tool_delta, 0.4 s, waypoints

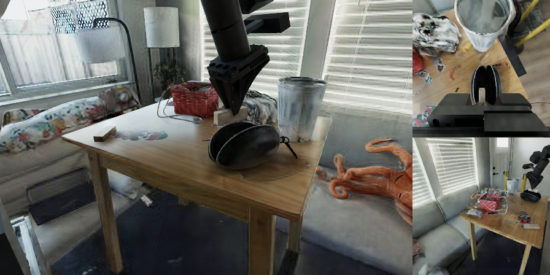R 48 135 452, 33 92 22, 55 0 -83, 12. Camera 244, 0 40 92, 100 1 0

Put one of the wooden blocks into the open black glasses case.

R502507521501500497488
